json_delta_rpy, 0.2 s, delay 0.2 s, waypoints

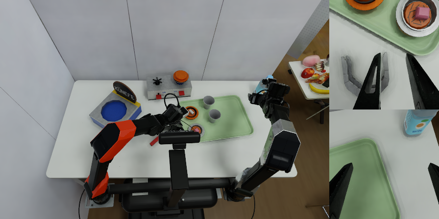R 387 -442 184, 77 -16 -62, -20 -98 1, 89. L 273 -48 98, 39 -50 -77, -79 -61 -1, 29. Camera -169 40 955, 53 -2 -85, -1 -100 1

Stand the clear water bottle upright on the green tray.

{"right": {"position": {"x": 33.2, "y": -35.9, "z": -15.1}, "rotation": {"roll": -0.2, "pitch": -1.0, "yaw": -4.8}}, "left": {"position": {"x": 2.6, "y": 54.0, "z": 15.7}, "rotation": {"roll": -0.8, "pitch": -0.9, "yaw": 5.7}, "grip": 0.30}}
